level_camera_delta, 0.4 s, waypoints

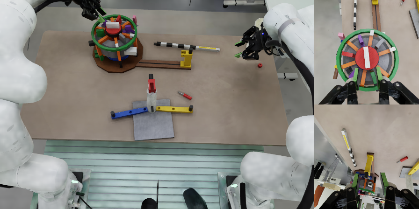R 350 837 660, -50 83 23, -8 22 -97, 42. L -222 794 797, 53 85 -2, -6 1 -100, 38. Camera 1036, 1 90 44, 100 -1 0

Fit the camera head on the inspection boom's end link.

R632573530482516483501 L500500500500500500501
